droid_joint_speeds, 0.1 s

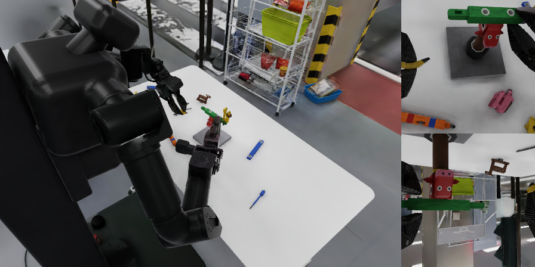R joints -5 -37 47 -103 63 7 -15, 461 -16 137, 78 62 0, 1 -1 100, 26. L joints -35 53 -61 -142 -22 73 -58, 382 138 119, 32 -25 -91, -95 -6 -32, 7. Camera -163 -689 924, 45 57 -69, 79 -61 1

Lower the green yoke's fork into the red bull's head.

[0.00, 0.00, 0.00, 0.00, 0.00, 0.00, -0.01, 0.71, -0.73, -0.33, -0.82, 0.03, -0.19, 0.53, -0.44, 1.00]
